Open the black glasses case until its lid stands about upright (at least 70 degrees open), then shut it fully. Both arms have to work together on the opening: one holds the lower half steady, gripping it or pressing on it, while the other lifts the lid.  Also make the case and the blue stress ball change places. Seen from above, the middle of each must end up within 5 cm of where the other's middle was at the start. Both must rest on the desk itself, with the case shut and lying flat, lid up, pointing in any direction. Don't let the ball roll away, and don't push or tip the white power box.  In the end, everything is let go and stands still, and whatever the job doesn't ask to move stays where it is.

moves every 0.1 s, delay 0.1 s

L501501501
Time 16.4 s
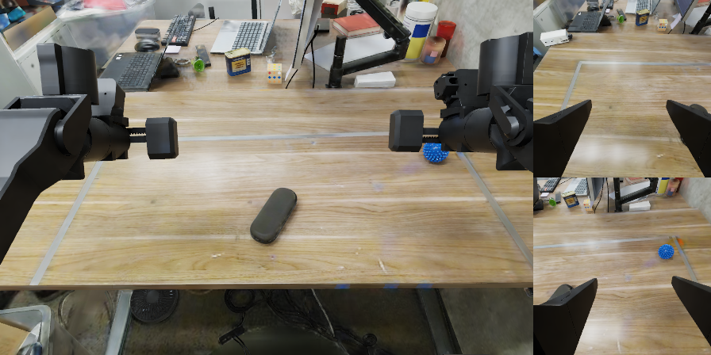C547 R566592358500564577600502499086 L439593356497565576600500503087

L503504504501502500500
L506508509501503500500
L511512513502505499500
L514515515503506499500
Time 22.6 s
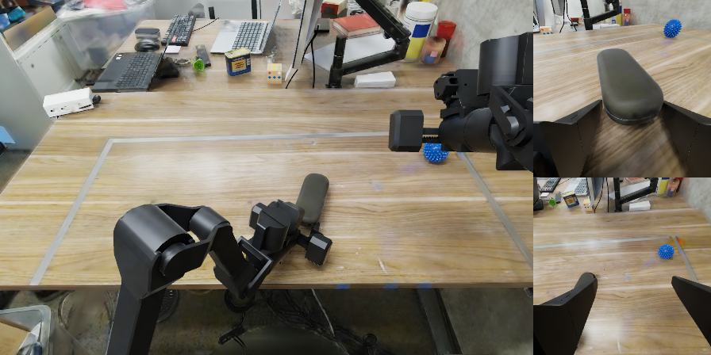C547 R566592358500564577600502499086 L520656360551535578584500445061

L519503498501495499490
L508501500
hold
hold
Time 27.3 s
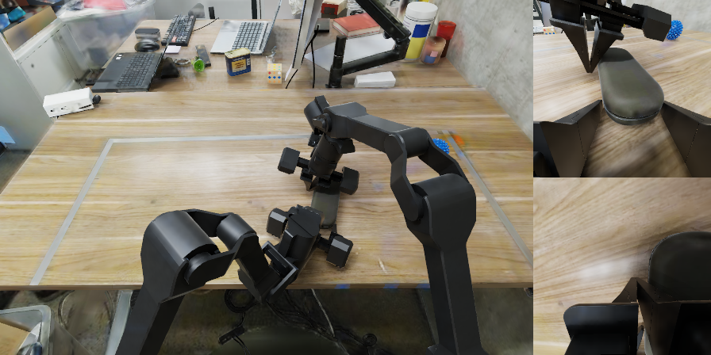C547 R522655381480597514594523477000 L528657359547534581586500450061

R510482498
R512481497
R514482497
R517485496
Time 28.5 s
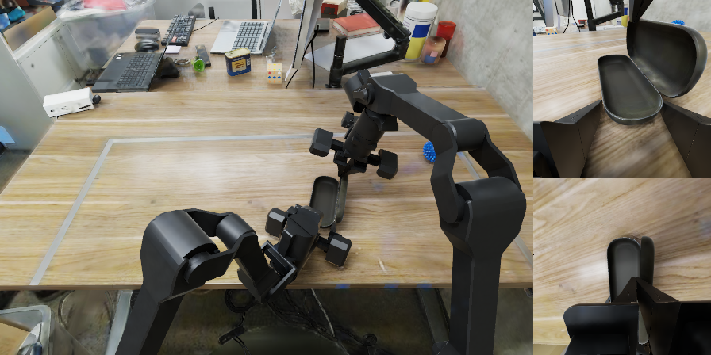C547 R538639377480597514595523477000 L527657360546534582587501451061

hold
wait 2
R502494499
R505488498
R509490498
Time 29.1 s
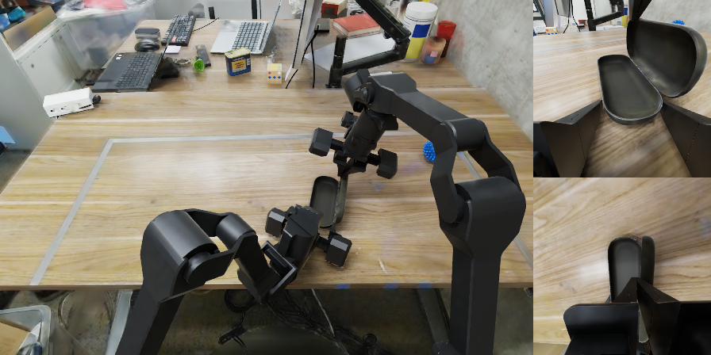C547 R538638377480597514595523476000 L527657360546534582587501451061

R513496497
R515501496
R509501497
R508504498
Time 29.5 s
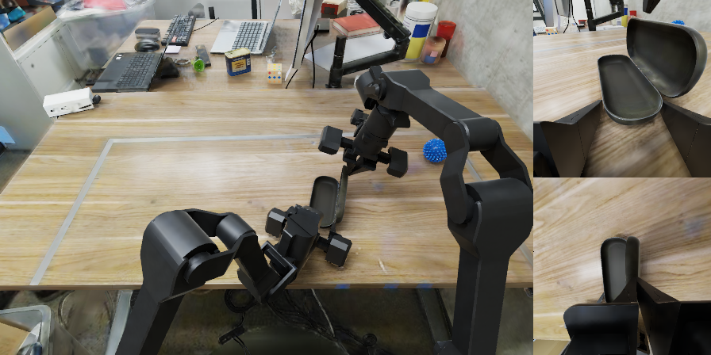C547 R543637376480597514594523476000 L527657360546534582587501451061

R508507498
R507508498
R502508500
R496510501
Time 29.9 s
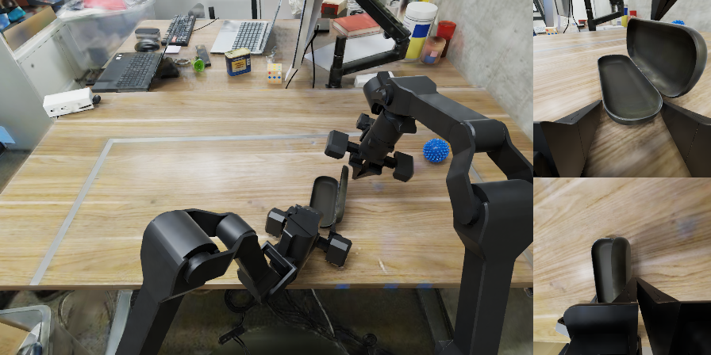C547 R546640375480597514594523476000 L527657360546534582587501451061

R490507502
R487503503
R485500504
R485500504
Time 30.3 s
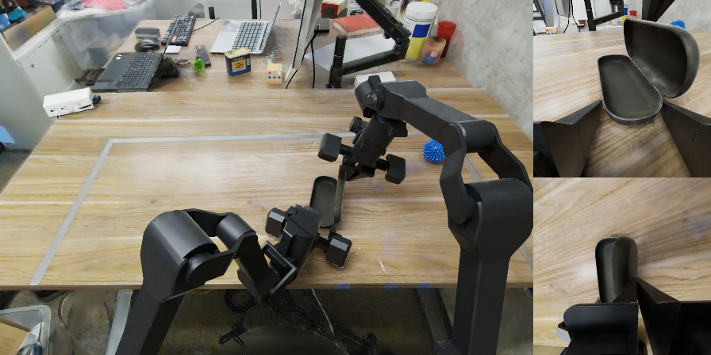C547 R542642376480597514595523477000 L527657360546534582587501451061

R488501503
R489503503
R489506503
R487507503
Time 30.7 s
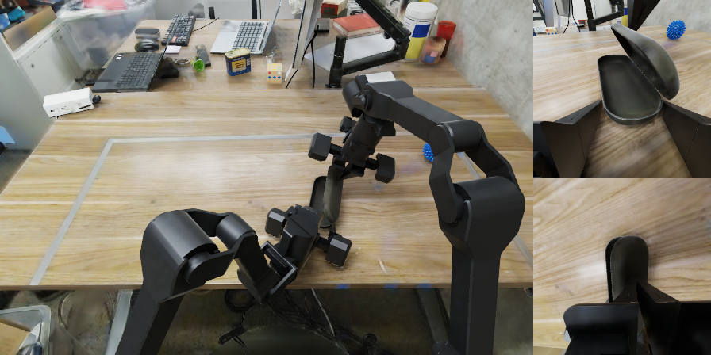C547 R537643377480597514595523477000 L527657360546534582587501451061

R487507503
R493504502
R495506502
R494510503
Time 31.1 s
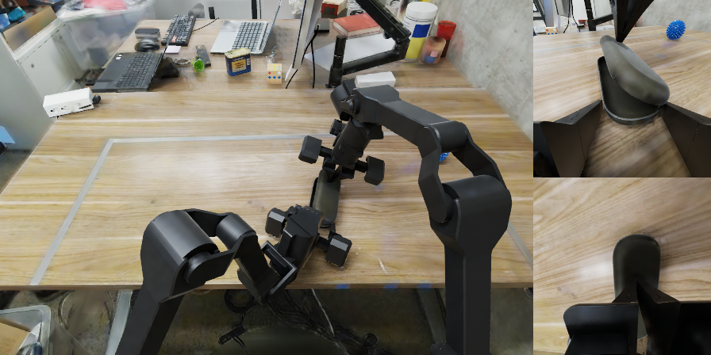C547 R533645378480597514595523477000 L527657360546534582587501451061

R492513502
R493511501
R496507501
R499505501
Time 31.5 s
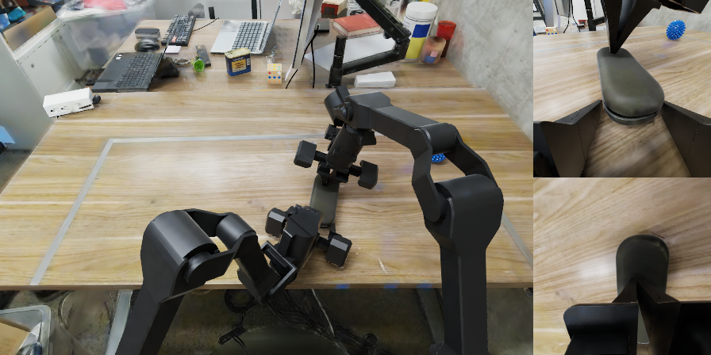C547 R530649379480597514595523477000 L527657360546534582587501451061

R499504500
R500503500
R500493500
R500484499
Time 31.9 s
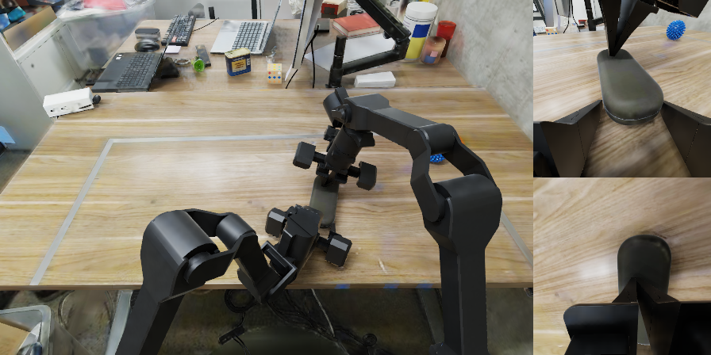C547 R530650379480597514595523477000 L527657360546534582587500451061

R516473505500500500540
R533466512500500499540
R526477510501500499540
R507492503500500500540
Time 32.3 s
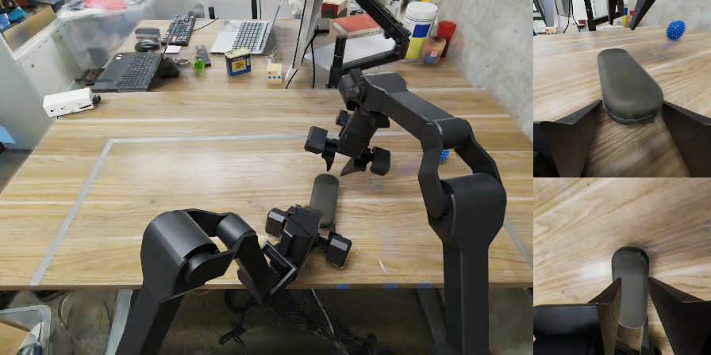C547 R537640382481597514595522477038 L527657360546534582587500451061

R498502499500500500539
R500500500500500500527
R501500500500500500505
hold
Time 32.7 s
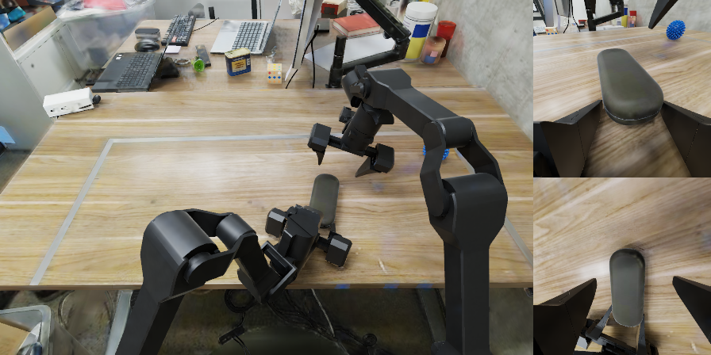C547 R538640382481597514595522477087 L527657360546534582587500451061

hold
hold
hold
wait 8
L500499499500500500526
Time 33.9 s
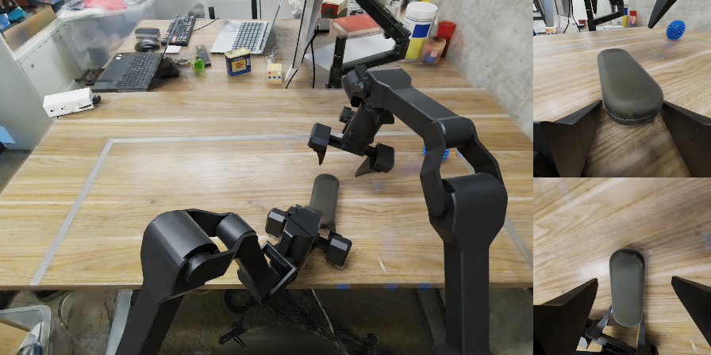C547 R538640382481597514595522477085 L527657360546534582587500451061

L500500499500500500526
L499499499500500500524
L498498498
L492488487
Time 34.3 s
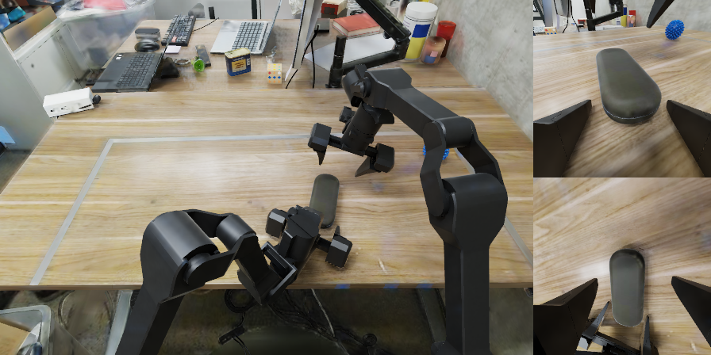C547 R538640382481597514595522477085 L527657359547534582587501450087

L486478476
L471472479497500502500
L459471486495500503500
L452470491494501504500
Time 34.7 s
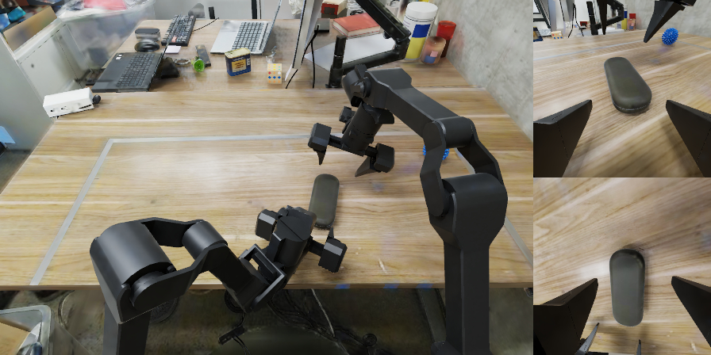C547 R538640382481597514595522477085 L519648352546536581587501451086

L452470490494501504500
L454470489494501504500
L453469489494500504500
L454469489494501504500
